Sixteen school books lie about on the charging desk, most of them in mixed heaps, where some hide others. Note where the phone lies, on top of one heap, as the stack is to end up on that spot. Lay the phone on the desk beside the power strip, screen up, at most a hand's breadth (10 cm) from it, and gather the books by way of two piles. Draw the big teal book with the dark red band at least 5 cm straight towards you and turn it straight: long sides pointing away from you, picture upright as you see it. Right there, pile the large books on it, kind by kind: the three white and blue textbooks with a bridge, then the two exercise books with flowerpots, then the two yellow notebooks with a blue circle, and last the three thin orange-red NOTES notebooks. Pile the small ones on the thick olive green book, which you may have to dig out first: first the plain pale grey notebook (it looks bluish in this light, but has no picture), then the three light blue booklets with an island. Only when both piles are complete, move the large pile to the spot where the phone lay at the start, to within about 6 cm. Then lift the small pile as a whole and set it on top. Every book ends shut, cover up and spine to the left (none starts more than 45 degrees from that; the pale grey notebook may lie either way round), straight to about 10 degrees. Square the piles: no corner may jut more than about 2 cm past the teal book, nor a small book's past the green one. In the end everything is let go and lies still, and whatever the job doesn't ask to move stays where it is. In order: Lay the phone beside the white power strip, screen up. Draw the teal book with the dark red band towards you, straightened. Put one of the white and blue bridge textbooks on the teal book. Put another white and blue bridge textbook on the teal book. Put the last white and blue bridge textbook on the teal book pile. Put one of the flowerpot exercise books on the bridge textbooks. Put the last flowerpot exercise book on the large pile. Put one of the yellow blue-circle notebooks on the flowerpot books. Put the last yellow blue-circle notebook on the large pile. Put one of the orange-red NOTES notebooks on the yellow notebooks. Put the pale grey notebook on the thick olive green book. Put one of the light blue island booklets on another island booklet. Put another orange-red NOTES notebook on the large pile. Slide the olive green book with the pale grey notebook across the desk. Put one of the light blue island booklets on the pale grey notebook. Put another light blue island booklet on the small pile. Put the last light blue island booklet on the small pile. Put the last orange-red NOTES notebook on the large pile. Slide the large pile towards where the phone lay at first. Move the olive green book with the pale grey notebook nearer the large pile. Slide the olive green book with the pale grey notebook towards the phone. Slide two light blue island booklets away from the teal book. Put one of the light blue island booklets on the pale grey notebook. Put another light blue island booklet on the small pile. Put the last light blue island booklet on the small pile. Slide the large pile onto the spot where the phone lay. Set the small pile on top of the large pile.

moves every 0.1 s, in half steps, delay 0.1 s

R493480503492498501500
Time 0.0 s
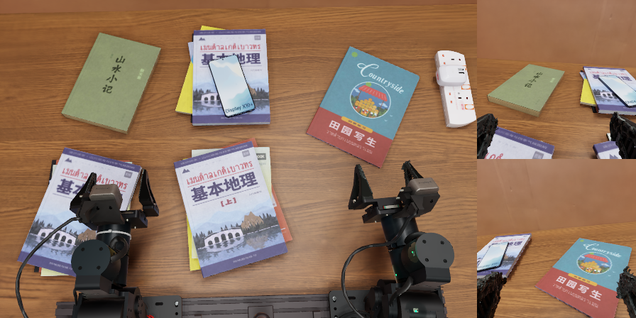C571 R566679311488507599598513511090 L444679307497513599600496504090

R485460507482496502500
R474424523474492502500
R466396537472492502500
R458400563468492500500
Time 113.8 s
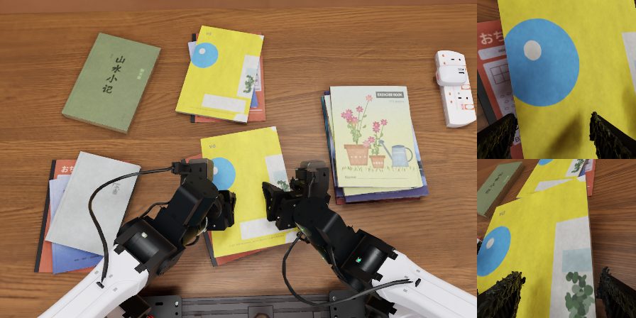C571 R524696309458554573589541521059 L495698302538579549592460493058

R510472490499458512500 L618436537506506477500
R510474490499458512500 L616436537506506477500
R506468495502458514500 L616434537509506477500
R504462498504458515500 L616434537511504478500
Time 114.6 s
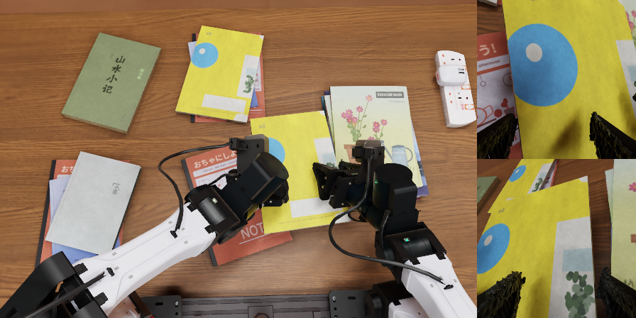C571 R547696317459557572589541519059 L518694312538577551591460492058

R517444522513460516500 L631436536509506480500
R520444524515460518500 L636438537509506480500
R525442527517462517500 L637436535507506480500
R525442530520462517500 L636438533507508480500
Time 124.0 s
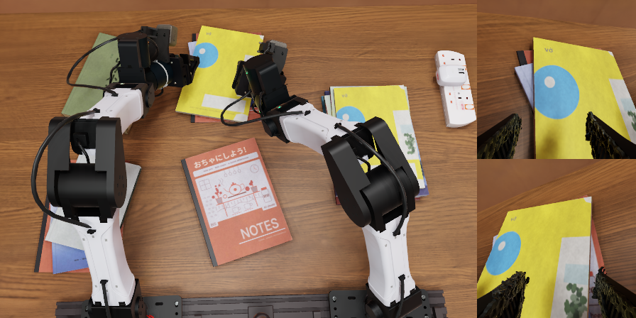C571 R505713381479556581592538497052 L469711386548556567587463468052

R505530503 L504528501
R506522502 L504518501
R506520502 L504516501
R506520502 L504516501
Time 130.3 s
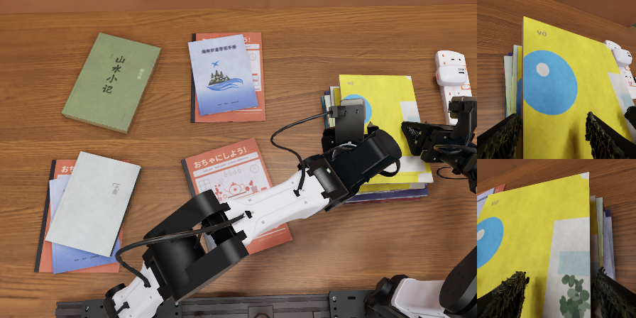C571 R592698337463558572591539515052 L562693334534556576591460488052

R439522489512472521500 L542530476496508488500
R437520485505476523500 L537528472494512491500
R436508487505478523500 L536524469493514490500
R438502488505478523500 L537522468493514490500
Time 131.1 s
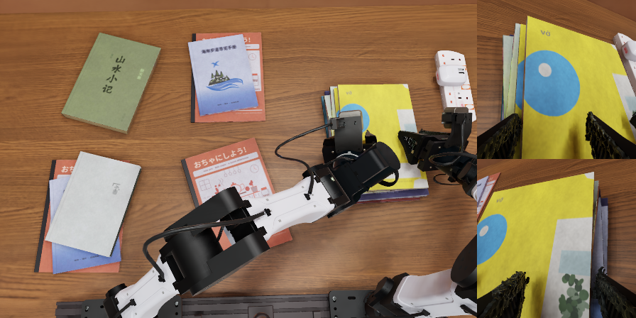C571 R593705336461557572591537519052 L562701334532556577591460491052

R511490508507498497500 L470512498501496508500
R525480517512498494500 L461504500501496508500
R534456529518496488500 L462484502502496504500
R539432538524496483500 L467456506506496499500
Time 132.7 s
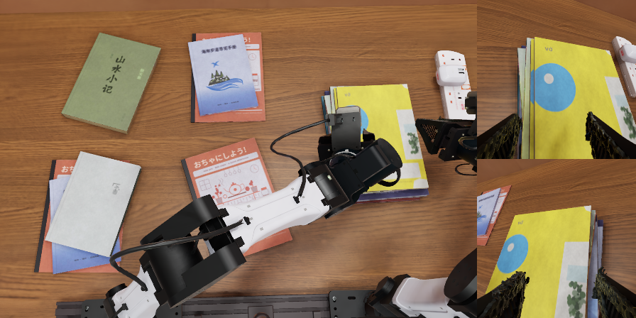C571 R596689337460557572590537521052 L557689332530558576592463491052

L493486510
L494502505
L496506502
L497506500
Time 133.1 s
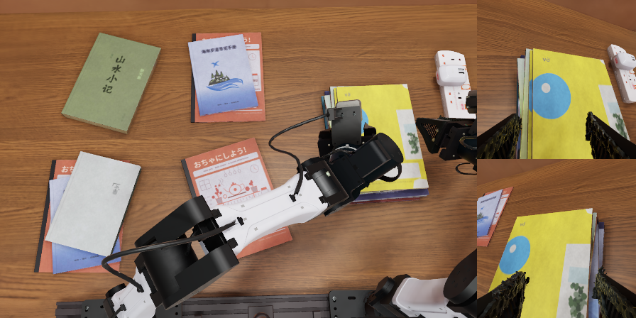C571 R596689337460557572590537521052 L556686333530556577592463491052

L498506499
L498506499
L500506500
L500504500
L500504500
L500504500
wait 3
R479502492500500500512 L480506491500500500512
R456502486500500500512 L459506478500500500512
R423508470500498500506 L426508463500498503506
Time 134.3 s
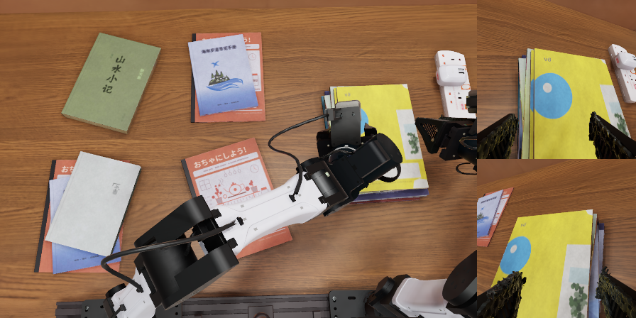C571 R594687336460556573591535523063 L554688332529557577593464492063

R398520460496498502500 L407502454500496503500
R386526454493498500500 L392500448501492506500
R383528451491498499500 L386502446503488507500
R385528451491498499500 L384506445503486507500
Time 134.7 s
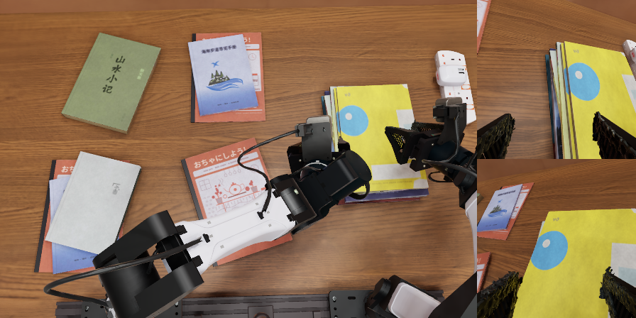C571 R571686329456554571590531532063 L535687323524558578595468495063

R390532452491500499500 L384508445501484506500
R393534454491502496500 L385510441501484506500
R396534453491504496500 L385512438500484507500
R401534457491506496500 L385514438500484507500
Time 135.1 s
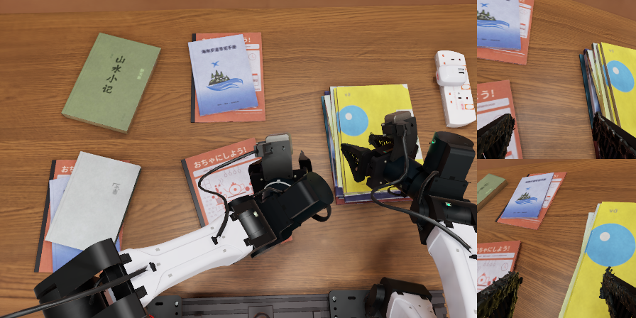C571 R549686321450554568587527542063 L514687315515559580596473502063

R405536458490508493500 L386514439500484507500
R407538461490510493500 L389516436501486506500
R412538465491512491500 L389518436501486506500
R417546468494514491500 L390526437501486506500
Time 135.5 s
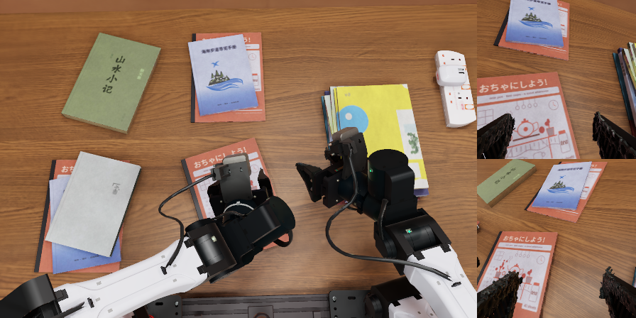C571 R529687313446555563583525550063 L497688306507559580597477508063

R418554471495514489500 L392534441503484507500
R442582478494518488500 L416556453502488504500
R465598487494520488500 L435574464502490501500
R498600499494522488500 L462576478500494503500
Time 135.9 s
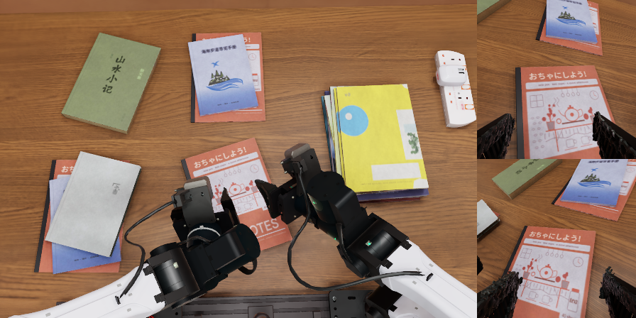C571 R513693308444555562582523553063 L482694299500559581597480514063

R516592502493520490500 L480568486
R523566502496516492500 L493546490
R522546496496512492500 L491534489
R518532495495508494500 L494520491
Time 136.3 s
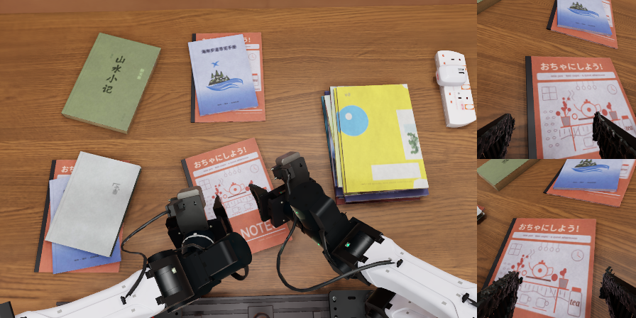C571 R513700308449557564585522548063 L480700298499558581597480516063

R515528496496508495500 L496518492
R515528496496508495500 L494518491
R515528496496508495500 L494518491
R512524496496506495500 L496514492
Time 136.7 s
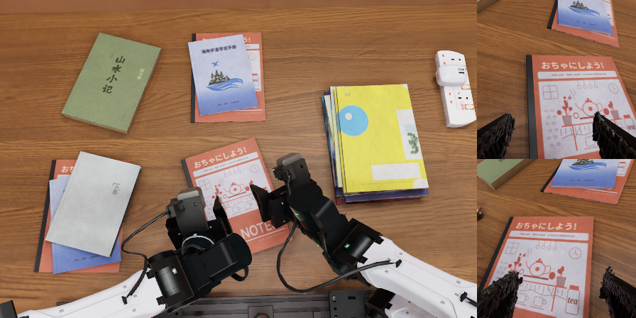C571 R514702308451558565586521546063 L480701297499558581597480516063

R508514499 L498508496
R503506500 L500504497
hold
hold
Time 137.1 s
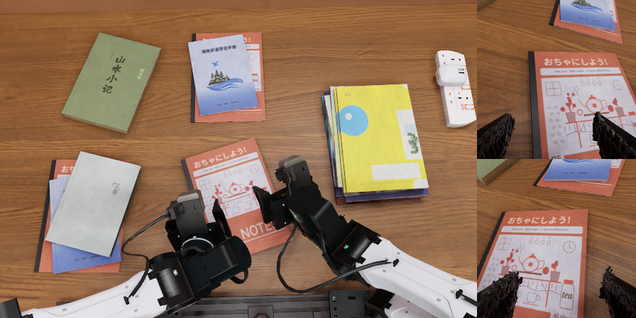C571 R515704308452559565587521545063 L480702297499558581597481516063

hold
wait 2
R497516500 L501514506
R495530504 L502530511
R496550502 L499546512
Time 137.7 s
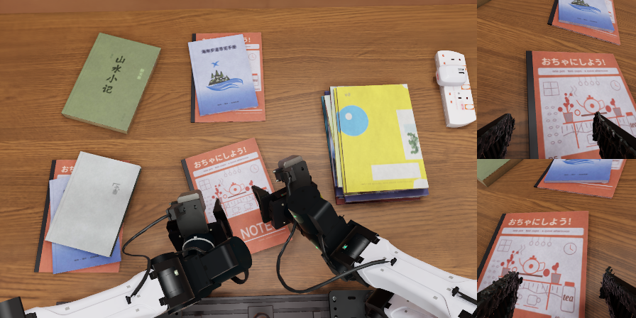C571 R514705309452558566587521545063 L481704297500557582596477515063

R497558500 L496556512495502507500
R498556499 L493556510494502508500
R501552498 L494554505494504508500
R503540500 L493544503494504508500
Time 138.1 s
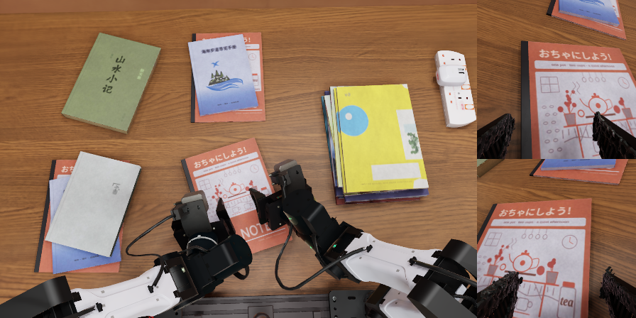C571 R513714309452558566587521545063 L482712299500556583596477516063

R504532498 L493536500493502507500
R503524500 L494528501494502505500
R503518500 L499522502
R503516500 L496520502
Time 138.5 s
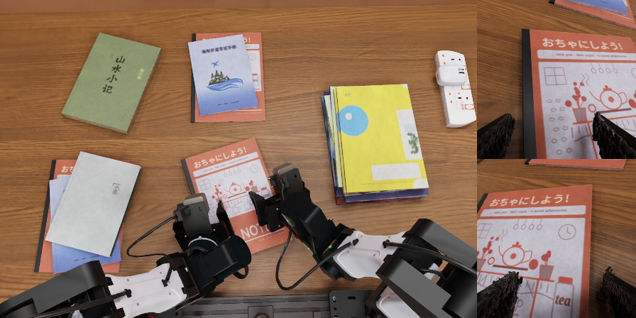C571 R513719309452559565587521545063 L481717299499557582597479516063

R502516501 L496518502
R502512501 L497514500
R503508500 L497510500
L499506502
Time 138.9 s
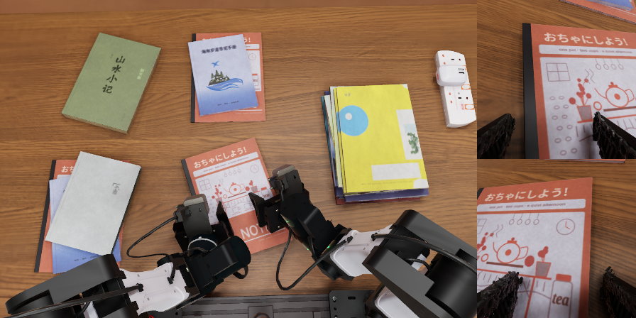C571 R513721309452559565587521545063 L481718299499558582597480516063

L499506502
L499504502
L499506502
L500504503
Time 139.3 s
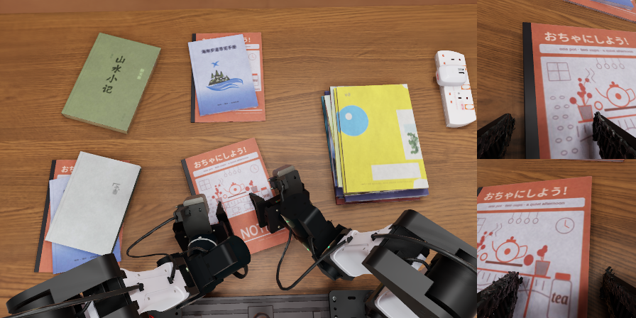C571 R513721309452559565587521545063 L481719299499558581597480516063

hold
hold
hold
hold
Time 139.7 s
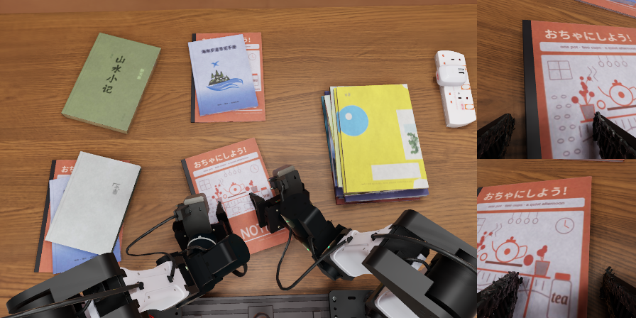C571 R513721309452559565587521545063 L481719299499559581597481515063

hold
R493500493 L513500495
R484498484 L526502487497500500500
R475496480498494503500 L537496489499502494500
R471494482495492507500 L545490495500504483500
